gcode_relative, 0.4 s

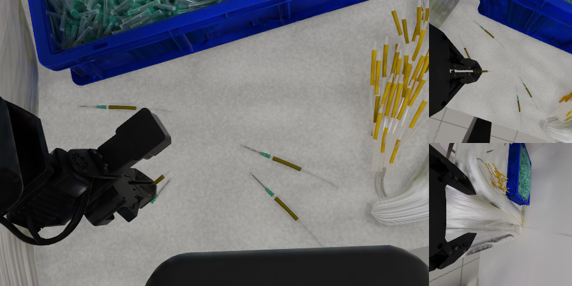R 266 -449 167, 75 30 -59, 38 -92 2, 103. L 216 233 60, 10 -13 -99, -80 -60 0, 4. Camera 144 -17 866, 17 18 -97, 4 -98 -17

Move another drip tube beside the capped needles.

T2 G91 G1 X-38.3 Y27.6 Z3.6 A5.4 B4.1 C10.8 S0.0
